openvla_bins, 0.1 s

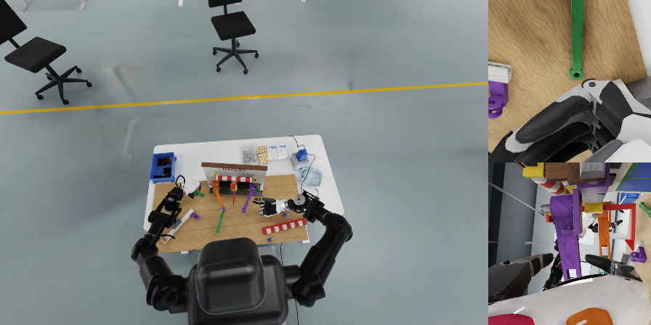R 54 198 1155, -94 -33 -4, -18 40 90, 35, tips -25 116 190, -27 171 196, -32 130 140, -50 131 137, -69 135 136. L -266 174 1290, 21 53 82, 43 -81 41, 23, tips 25 124 189, 26 169 194, 33 132 138, 50 134 137, 68 137 134. Camera 1314, 0 -49 -87

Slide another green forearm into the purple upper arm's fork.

128 128 128 128 128 128 100 128 128 128 128 128 128 128 128 128 128 128 128 128 128 128 124 127 137 132 120 135 76 128 128 128 128 128 128 128 128 128 128 128 128 128 128 128
